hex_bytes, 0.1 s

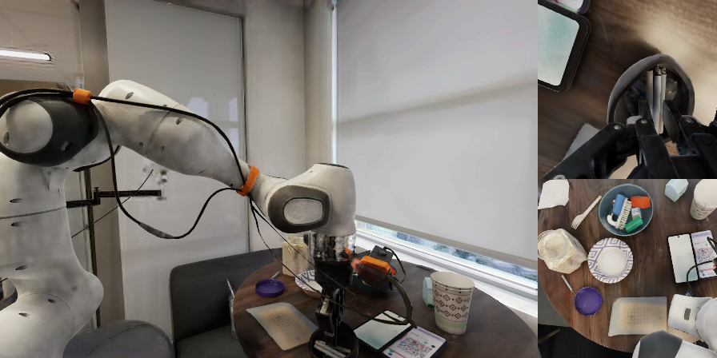R 123 354 506, -1 100 0, -51 -1 -86, 18. Camera 411, 0 7 100, 100 2 0

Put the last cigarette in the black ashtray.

800800784800800800CA5
